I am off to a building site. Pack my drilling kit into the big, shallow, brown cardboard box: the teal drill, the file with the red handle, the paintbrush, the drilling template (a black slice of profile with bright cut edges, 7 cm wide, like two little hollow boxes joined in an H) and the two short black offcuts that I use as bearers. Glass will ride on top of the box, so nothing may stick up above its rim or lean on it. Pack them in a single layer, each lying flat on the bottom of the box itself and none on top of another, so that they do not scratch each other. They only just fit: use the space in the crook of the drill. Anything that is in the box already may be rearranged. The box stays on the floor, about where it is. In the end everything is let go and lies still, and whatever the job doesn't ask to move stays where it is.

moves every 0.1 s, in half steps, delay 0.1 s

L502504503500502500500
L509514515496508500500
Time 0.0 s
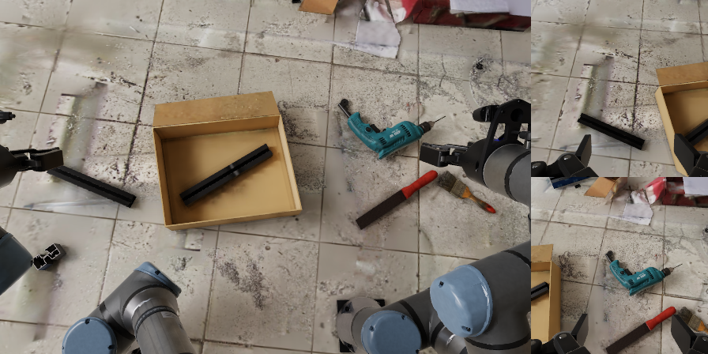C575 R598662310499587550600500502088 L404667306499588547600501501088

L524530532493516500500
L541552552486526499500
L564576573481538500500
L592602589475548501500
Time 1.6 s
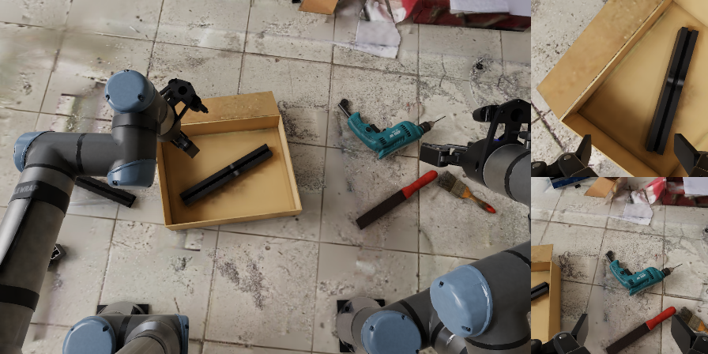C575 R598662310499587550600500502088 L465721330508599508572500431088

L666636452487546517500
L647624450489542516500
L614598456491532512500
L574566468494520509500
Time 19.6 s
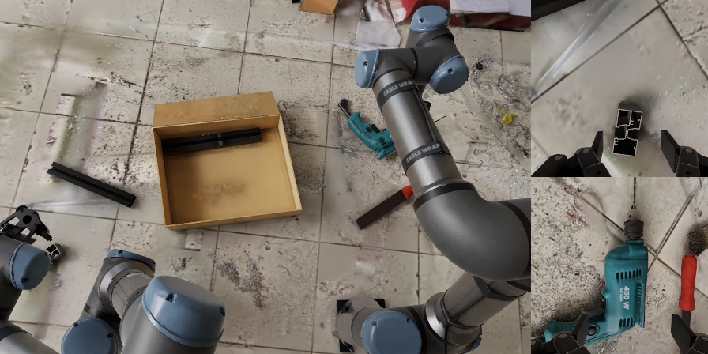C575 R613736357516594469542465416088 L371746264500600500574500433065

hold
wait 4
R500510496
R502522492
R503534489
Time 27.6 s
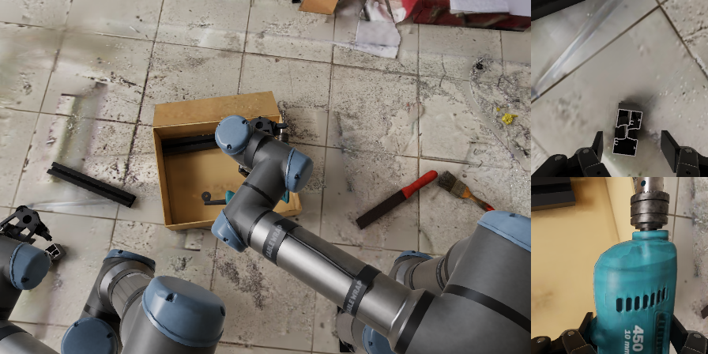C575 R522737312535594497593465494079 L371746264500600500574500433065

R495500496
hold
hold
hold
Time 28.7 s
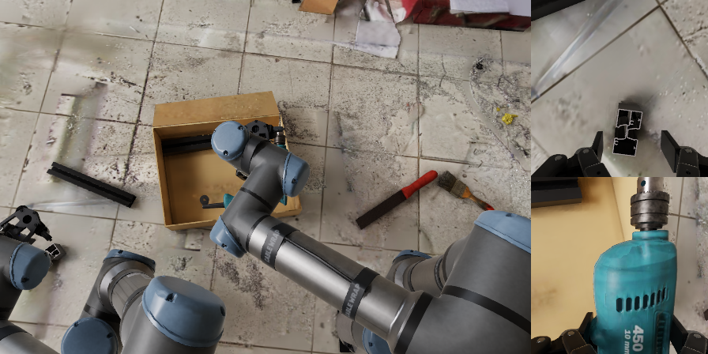C575 R522739311535594499593465494079 L371746264500600500574500433065

R501550502
R500552500
R500552500
R502542499
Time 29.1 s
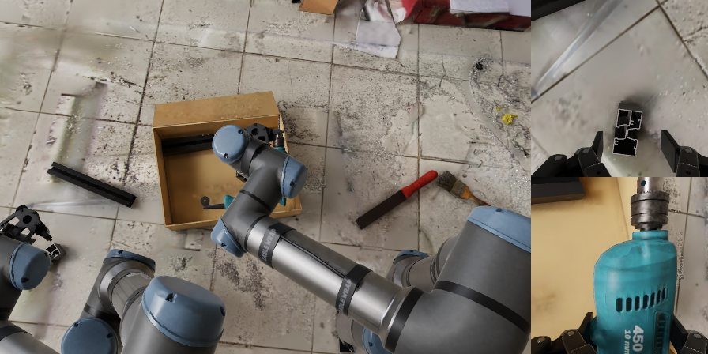C575 R522745312535594499593465494079 L371746264500600500574500433065

R502542499
R502542499
R502546499
R500548500
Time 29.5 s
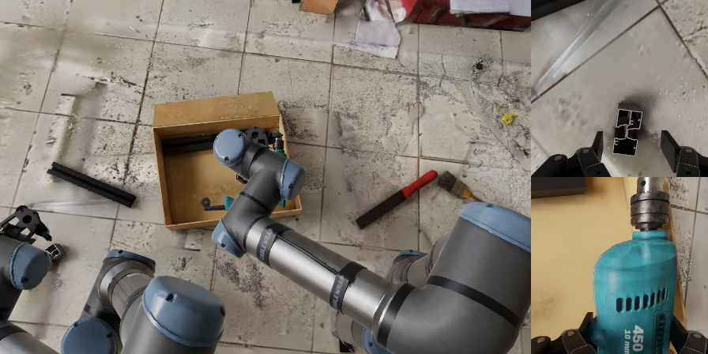C575 R522750312535594499593465494079 L371746264500600500574500433065

R500550500
R500552500
R502542499
R502538499
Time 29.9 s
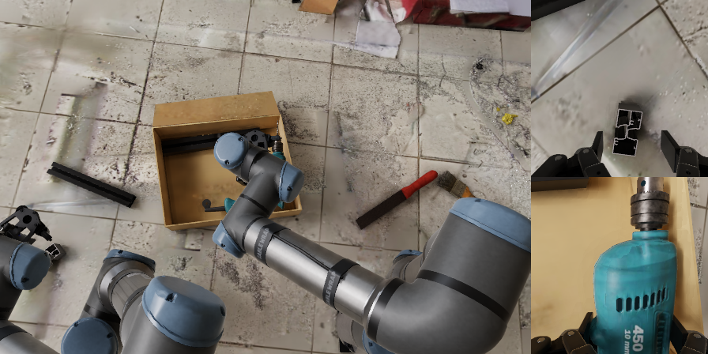C575 R521756312535594499593465494079 L371746264500600500574500433065

R502536499
R502532499
R502528499
R502522499
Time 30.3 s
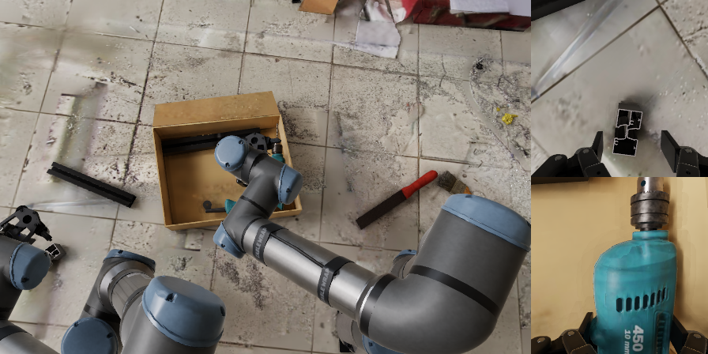C575 R522759312535594499593465494079 L371746264500600500574500433065

R502516499
R500512500
R500508500
R500506500497500499514
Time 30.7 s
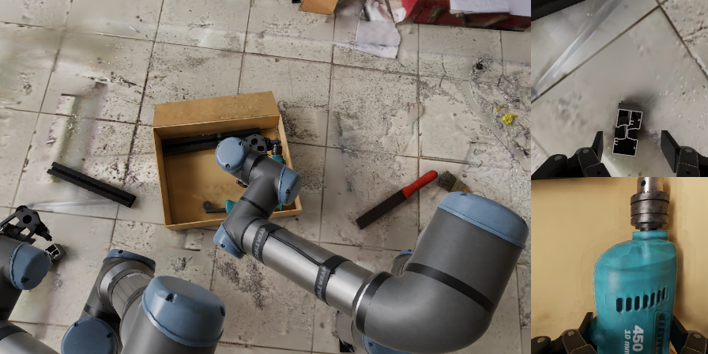C575 R522761312535594499593465494079 L371746264500600500574500433065

R502504499497500499509
R502504499497500499509
R500502500500500500509
R496492500500500500509
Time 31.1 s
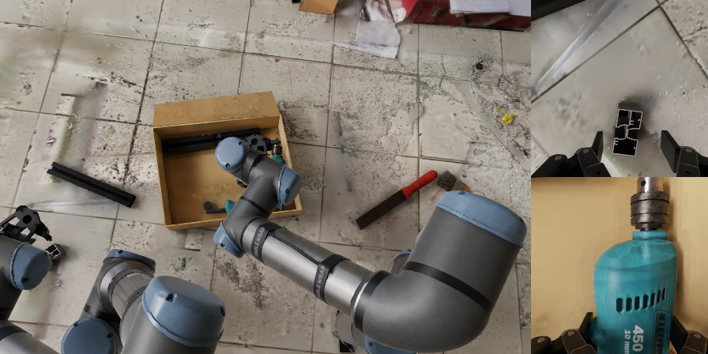C575 R522761312535594498593465495088 L371746264500600500574500433065

R494484501
R482452502
R471420502
R472386501
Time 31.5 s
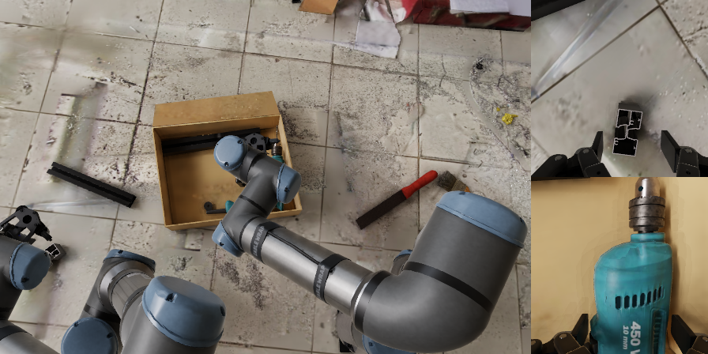C575 R521758312536593498593464495087 L371746264500600500574500433065

R478362499
R487360498500500500460
R493362497500500500460
R496386498500500500460
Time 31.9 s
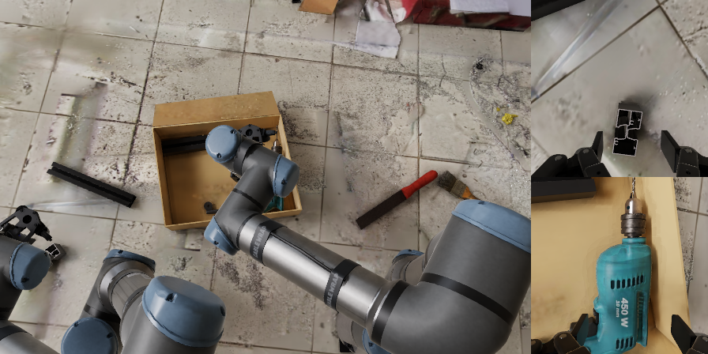C575 R518743312536593498593464495087 L371746264500600500574500433065

R499406498
R499432498500500500465
R499452498500500500480
R499470498501500502495
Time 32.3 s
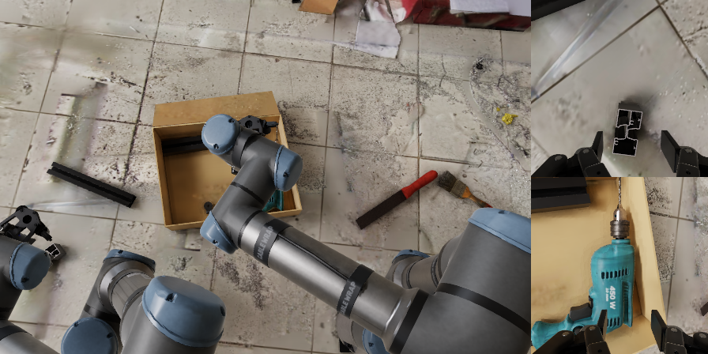C575 R518732312536593498593464495047 L371746264500600500574500433065

R499482498
R499490498
R500494500
hold
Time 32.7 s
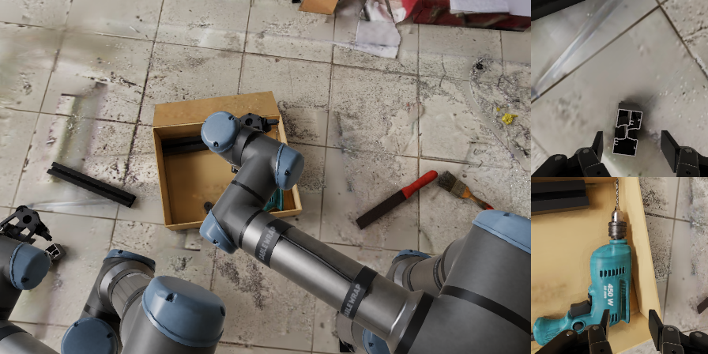C575 R518730312535594498593465495046 L371746264500600500574500433065

hold
hold
hold
hold
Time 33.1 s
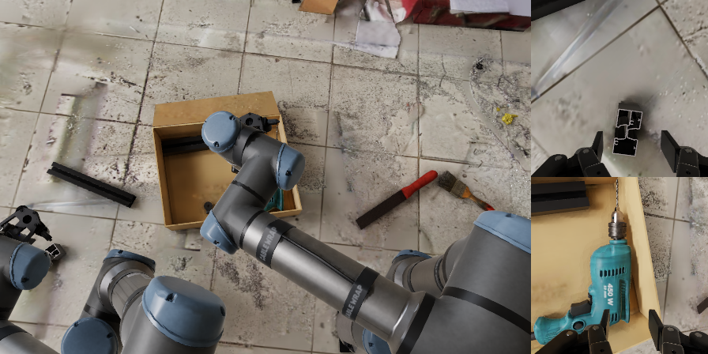C575 R518730312535594498594465494046 L371746264500600500574500433065

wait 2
R507504503500502500500
R521506515500510500500
R547510535501520502500
R579516557503536505500
R614522578504550507500
R651528593508564509500
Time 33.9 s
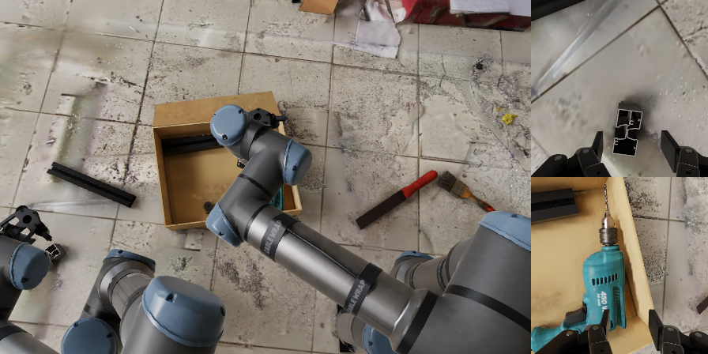C575 R524731317533594496593466485046 L371746264500600500574500433065

R689532605509578511500
R726536608512588512500
R684528582508572509500
R710530575511578510500
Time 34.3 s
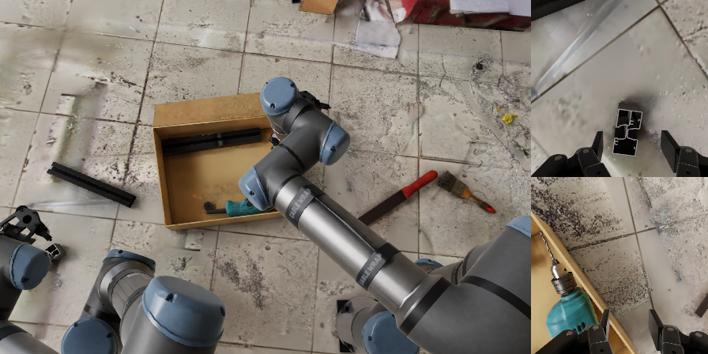C575 R547734329527596490585472455046 L371746264500600500574500433065

R737532566511586510500
R694526548510570508500
R732530541510582508500
R763532527512590509500
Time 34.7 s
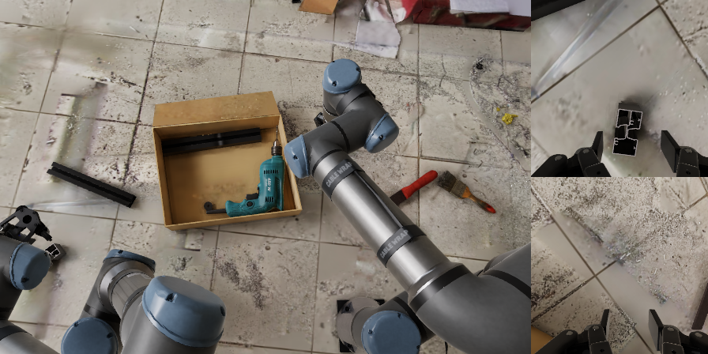C575 R572737337519597487567477429046 L371746264500600500574500433065

R714526516511574507500
R749530500513584506500
R771530479514592508500
R720526476510574505500
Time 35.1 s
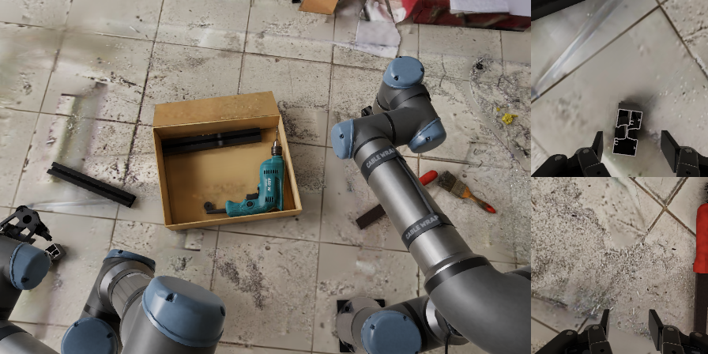C575 R601741339511598487539483409046 L371746264500600500574500433065

R745526455513582506500
R759528433515588505500
R705522440511570503500
R720524419512576504500
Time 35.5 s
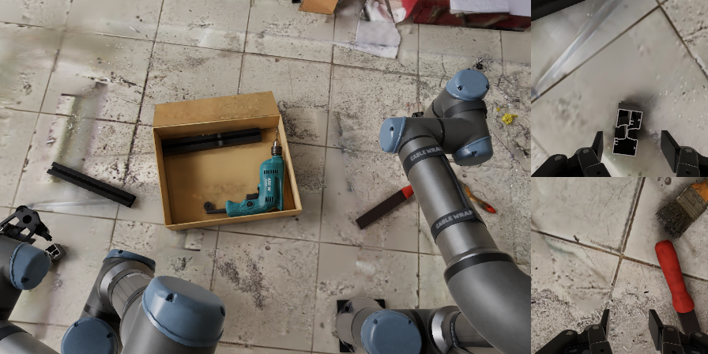C575 R631744334505599490506490401046 L371746264500600500574500433065

R723524401514580503500
R732524381514584503500
R681520401511566503500
R671518393510564501500
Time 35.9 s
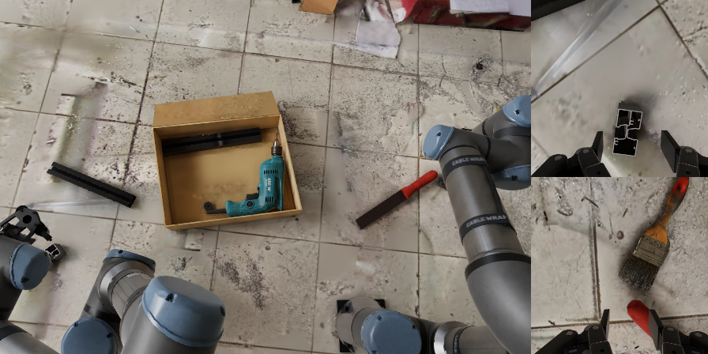C575 R657746322501600495474495404046 L371746264500600500574500433065

R654516392510560501500
R641516390509556499500
R622514400507550500500
R590512421506538501500
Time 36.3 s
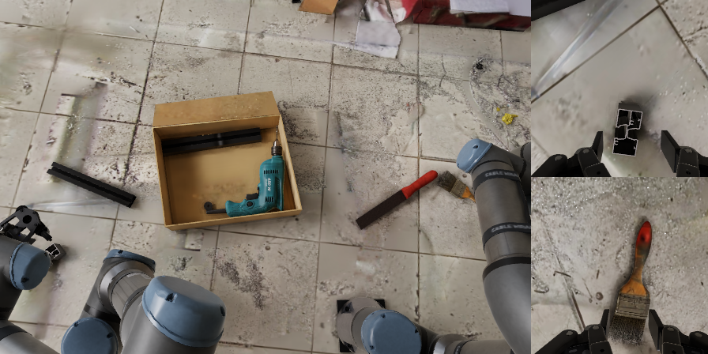C575 R675748310500600498452499412046 L371746264500600500574500433065

R558508446503526501500
R534506467503514501500
R517504482501508502500
R508504490
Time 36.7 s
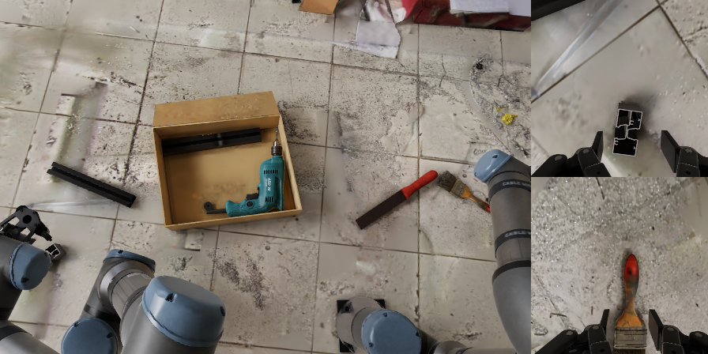C575 R682748304500600500443500418046 L371746264500600500574500433065

R504504495
hold
hold
hold
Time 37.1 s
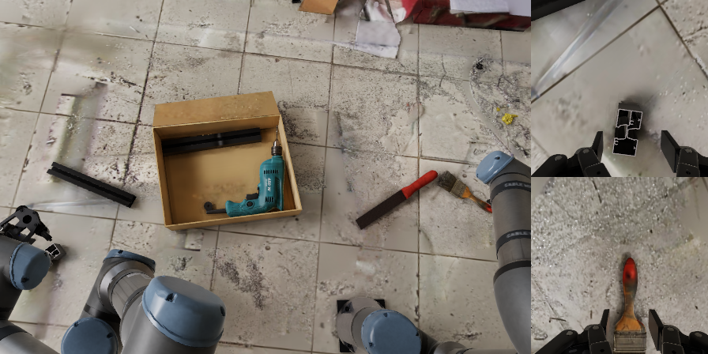C575 R682749303500600500442500418046 L371746264500600500574500433065

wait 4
L500512500500504500500
L497524499500510500500
L497536499500516500500
L496544498500518500500
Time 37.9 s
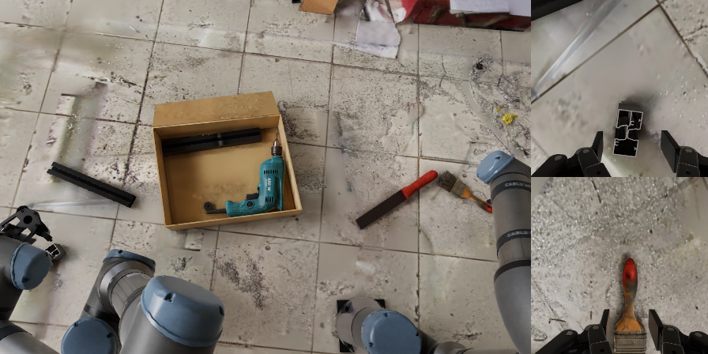C575 R682749303499600500442500418046 L371748264500600500573500431065

L496548498500520500500
L496550498500522500500
L498538497500516500500
L499538498500512500500
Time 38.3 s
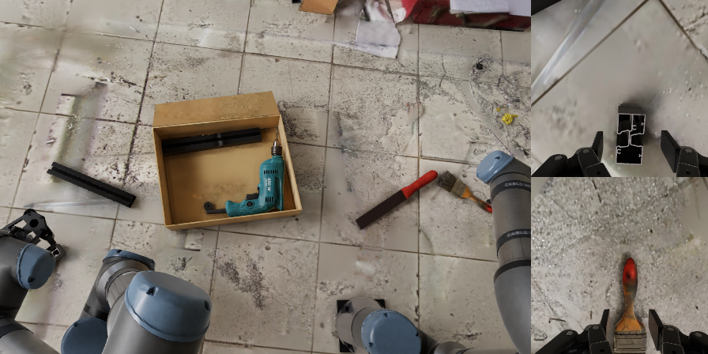C575 R682749303499600500442500418046 L370753264500600500567500426065

L499540498500506500500
L500534500
L500534500
L500534500
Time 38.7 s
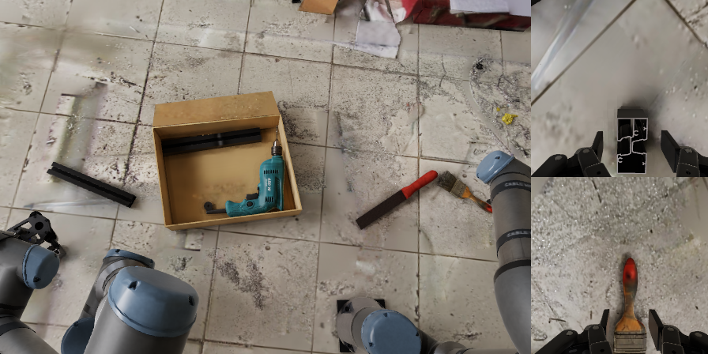C575 R682749303499600500442500418046 L370757263500600500565500424065

L500530500
L500526500
L502520499
L502514499
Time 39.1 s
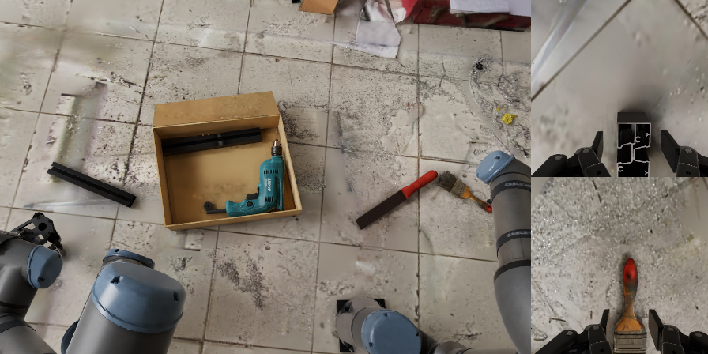C575 R682749303500600500442500418046 L370761263500600500565500424065

L502508499500500500460
L500504500500500500460
L500502500500500500460
hold
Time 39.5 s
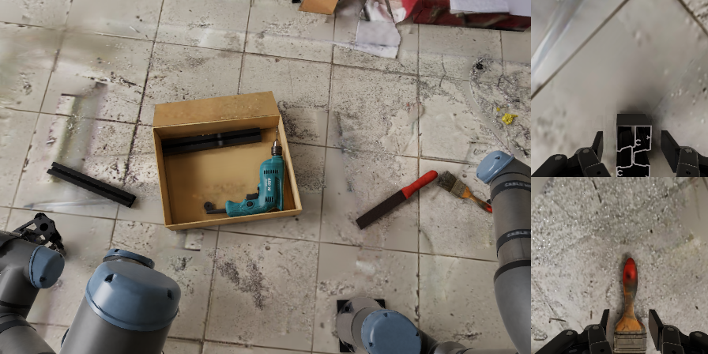C575 R682749303500600500442500418046 L370761263500600500565500424056

L500500500499500498460
L500500500499500498460
L500494500499500498464
L502490499500500500464
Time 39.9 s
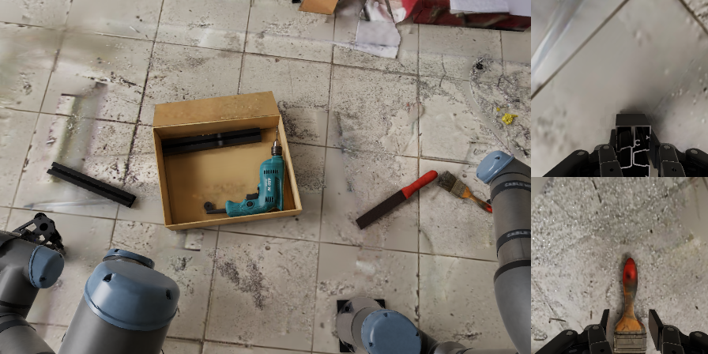C575 R682749303500600500442500418046 L370762263500600500565500424036

L502466499500500500464
L500442500
L519420507500510500490
L539406514500520500490
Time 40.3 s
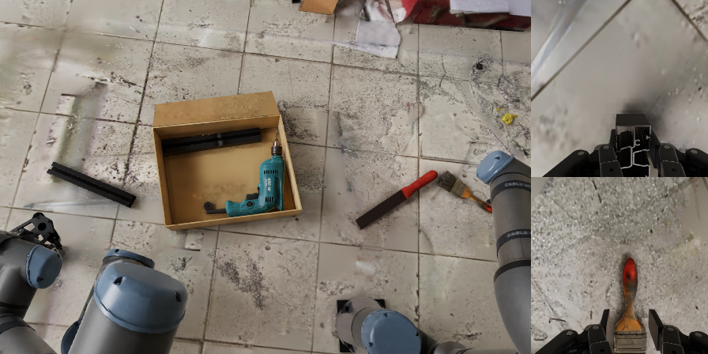C575 R682749303500600500442500418046 L370757263500600500565500424036

L558398518500528500490
L570394523500534500490
L577392523500536500490
L581390525500538500490
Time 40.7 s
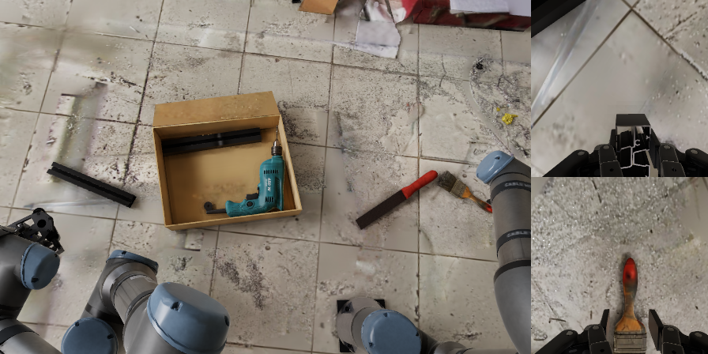C575 R682749303500600500442500418046 L377745266500600500555500417036

L569406521500532500490
L558422518500526500490
L542444512500520500490
L529462508500514500490
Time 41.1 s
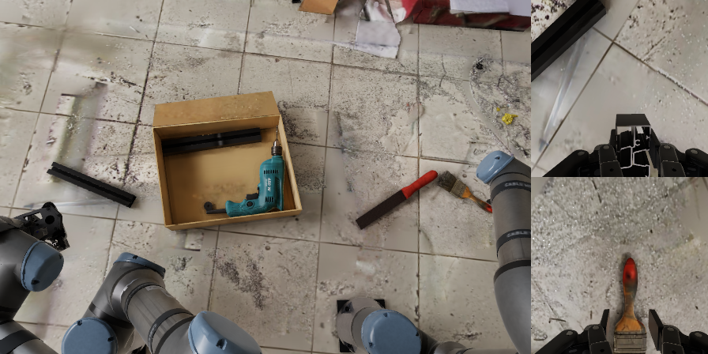C575 R682749303500600500442500418046 L385735268500600500544500410036

L519476505501508502490
L511486503
L506492501
L503494501
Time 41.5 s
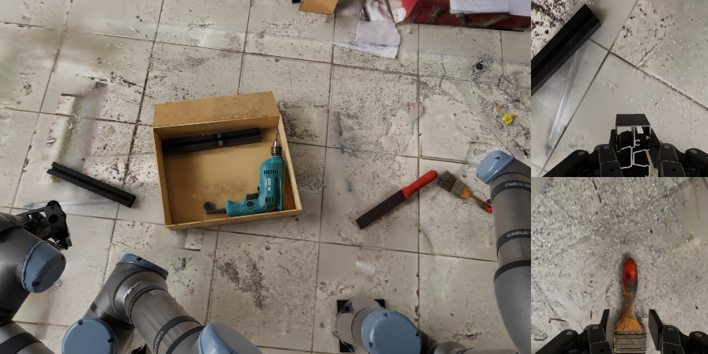C575 R682749303500600500442500418046 L387732269500600500541500409036

L501496502
hold
hold
hold
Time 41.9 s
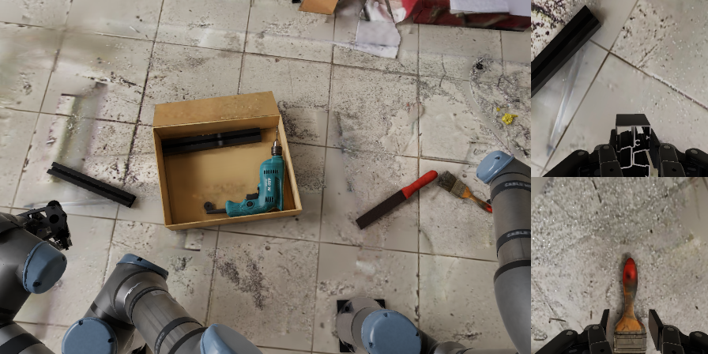C575 R682749303500600500442500418046 L387732269500600500541500409036

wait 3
L504500502
L513498513498502497490
L529496529496506493490
L551492549495510489490
L575490564492512486490
L599490580490516483490
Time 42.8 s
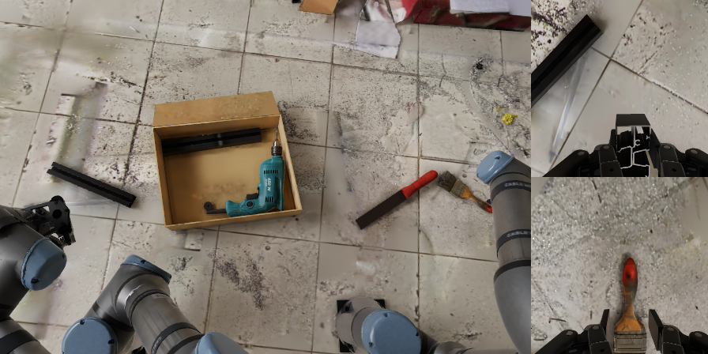C575 R682749303500600500442500418046 L391731273503600499539498408036

L625492590484518482490
L649494594480520482490
L674498593476522484490
L695502585473522486490
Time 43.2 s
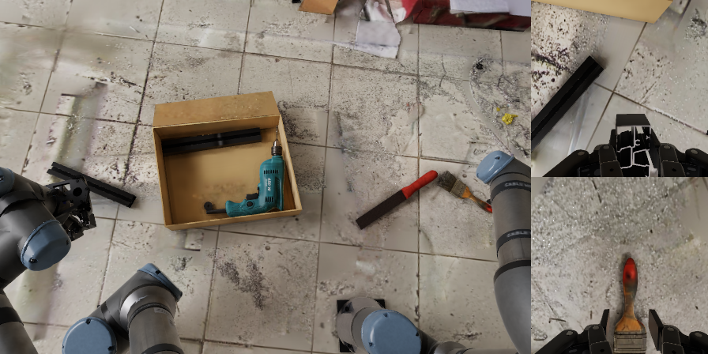C575 R682749303500600500442500418046 L407730284510599492531489406036

L711508572470524490490
L720514557469524495490
L725520538467524499490
L719524521469522503490
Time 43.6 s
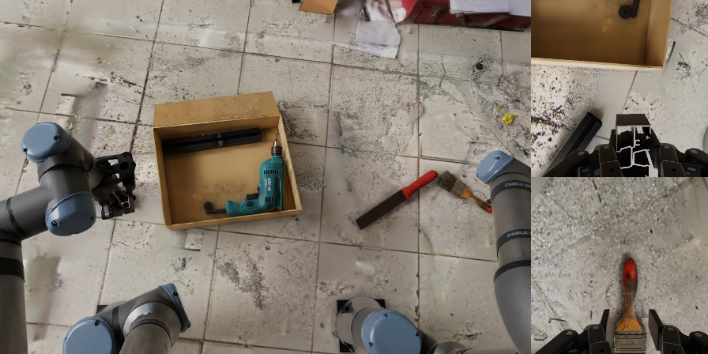C575 R682749303500600500442500418046 L432731293512597479521477405036

L706526503471520506490
L682526491475518508490
L652522484479514508490
L612518483485510507490
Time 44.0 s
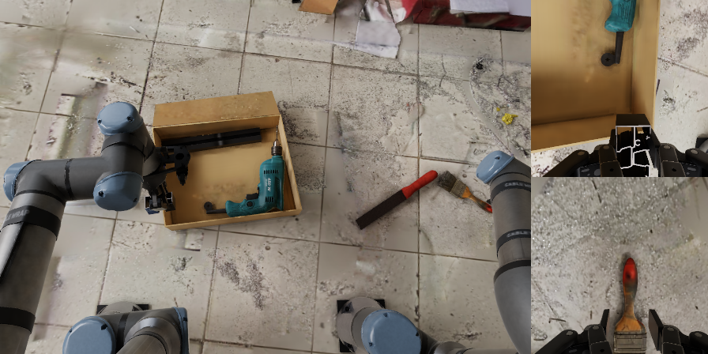C575 R682749303500600500442500418046 L456733294508594467514466407036

L572512487491506505490
L541508491495504503490
L521504496
L511504498
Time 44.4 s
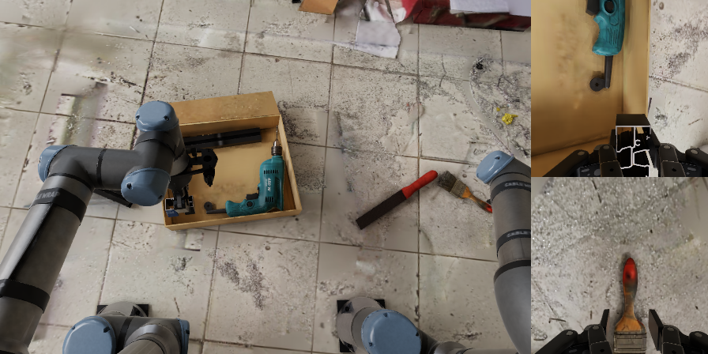C575 R682749303500600500442500418046 L464735292505593463512463408036

L504502500
hold
hold
hold
